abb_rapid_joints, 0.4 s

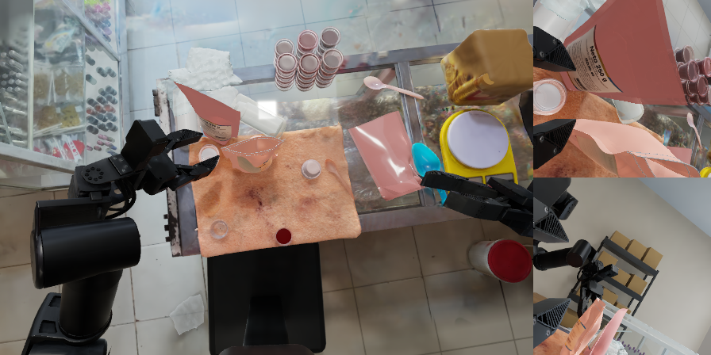R joints 22 -43 -35 -106 -61 66 90, 278 -292 241, 18 97 15, 54 3 -84, 64. L joints 2 23 -12 -142 -29 70 -70, 390 113 95, 40 -57 -71, -82 -58 0, 56. Camera 243 -9 717, 13 -1 -99, -3 -100 1
T_ROB_R: MoveAbsJ [22.0,-43.1,-34.9,-106.2,-61.1,66.2,89.6], vmax, fine, tool0;
T_ROB_R: g_MoveTo 63.7;
T_ROB_L: MoveAbsJ [1.6,23.0,-12.3,-141.6,-29.1,70.2,-69.7], vmax, fine, tool0;
T_ROB_L: g_MoveTo 55.7;

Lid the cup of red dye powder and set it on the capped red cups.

T_ROB_R: g_MoveTo 64.8;
T_ROB_L: MoveAbsJ [4.9,21.0,-10.9,-137.8,-27.8,63.5,-66.7], vmax, fine, tool0;
T_ROB_L: g_MoveTo 57.1;
